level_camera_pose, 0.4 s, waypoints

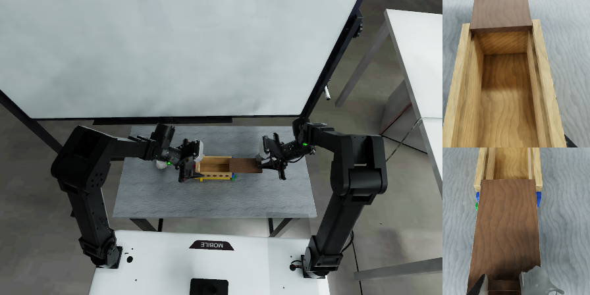R 150 782 403, -75 66 -2, -1 2 100, 22. L -59 809 404, 80 60 -1, -1 -1 -100, 72. Camera 817, 1 86 51, 100 -1 0
R538696351425566498499502600022 L485702351580560499499499400072

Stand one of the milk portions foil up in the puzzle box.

R539695351426567498499501600044 L484703351582557500500499400086
